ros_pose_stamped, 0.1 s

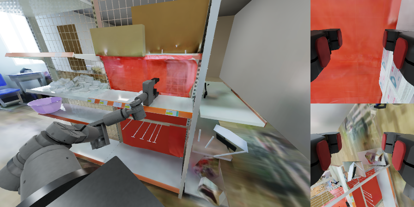R 256 -511 140, 77 -1 -64, -64 4 -77, 106. L 862 653 90, 92 40 -7, -8 2 -100, 106. Base. Head 40 26. Camera 116 30 376, 68 59 -43, 65 -76 0
right_pose: {position: {x: 0.2557, y: -0.5114, z: 0.1398}, orientation: {x: -0.627, y: 0.652, z: -0.299, w: 0.304}}
right_gripper: {position: 0.1060}
left_pose: {position: {x: 0.8621, y: 0.6531, z: 0.0902}, orientation: {x: -0.600, y: 0.417, z: -0.360, w: 0.581}}
left_gripper: {position: 0.1060}
base: {forward: 0.0000, left: 0.0000, turn_left: 0.000}
head: {pan: 0.699, tilt: 0.450}

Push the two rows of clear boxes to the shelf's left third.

right_pose: {position: {x: 0.2556, y: -0.5114, z: 0.1395}, orientation: {x: -0.627, y: 0.652, z: -0.298, w: 0.304}}
left_pose: {position: {x: 0.8573, y: 0.6643, z: 0.0892}, orientation: {x: -0.600, y: 0.417, z: -0.359, w: 0.581}}
base: {forward: -0.0001, left: 0.0001, turn_left: 0.001}
